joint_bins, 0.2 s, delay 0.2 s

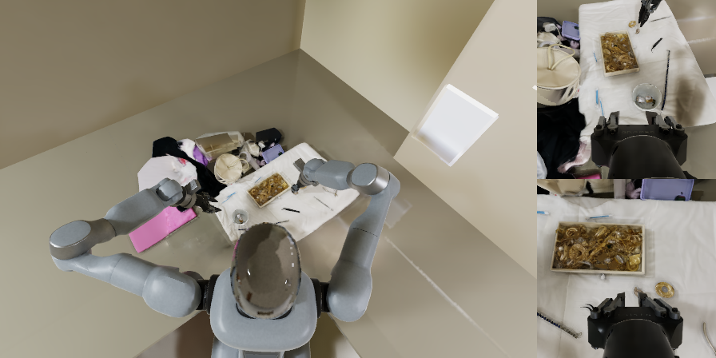R joints 42 72 -119 78 118 -29 -7, 597 -139 63, 23 19 -95, 66 -75 1, 23. L joints -49 -15 108 -107 -62 27 32, 454 227 137, 27 -51 -82, -88 -47 0, 49. Camera -155 3 1297, 55 0 -83, 3 -100 2

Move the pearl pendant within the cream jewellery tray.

127 135 129 129 137 129 135 45 128 128 128 128 128 128 128 126
